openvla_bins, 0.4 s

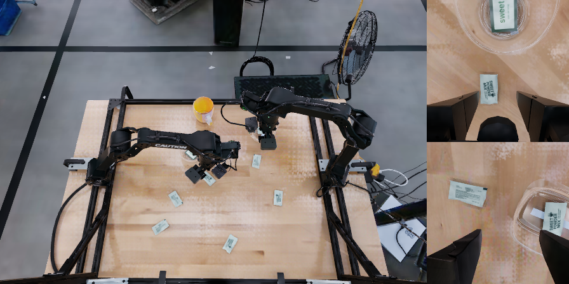R 195 -28 1002, 1 41 91, -1 -91 41, 48. L -22 104 1014, 1 41 91, 72 -63 28, 49. Camera 1025, -1 -41 -91

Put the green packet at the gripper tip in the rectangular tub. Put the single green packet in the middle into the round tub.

122 145 124 128 123 117 157 128 128 128 128 128 128 157
